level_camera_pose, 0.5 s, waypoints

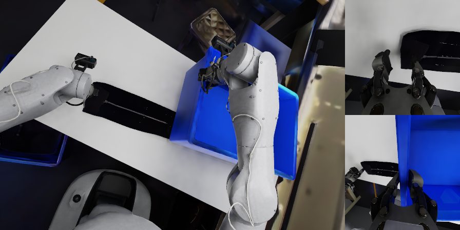R 295 595 251, -6 98 21, 96 11 -25, 21. L -125 805 234, 4 98 21, 98 0 -21, 51. Camera 857, 28 94 18, 96 -29 0
R574649313494598521596511475021 L469701309504598521598500479051

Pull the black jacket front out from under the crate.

R576645313492597522596514476000 L469703308504598520598500479050
